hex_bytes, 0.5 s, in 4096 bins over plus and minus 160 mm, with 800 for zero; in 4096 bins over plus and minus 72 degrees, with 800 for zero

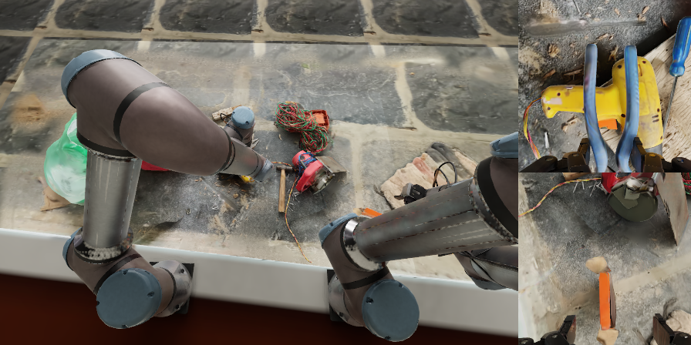R 493 818 173, -16 98 7, 42 0 91, 80. L -86 910 457, -8 99 9, -65 -12 75, 47. Camera 1067, -1 93 36, 100 1 0

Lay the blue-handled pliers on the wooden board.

800800800800800800171896E889148077DA8F9EA2
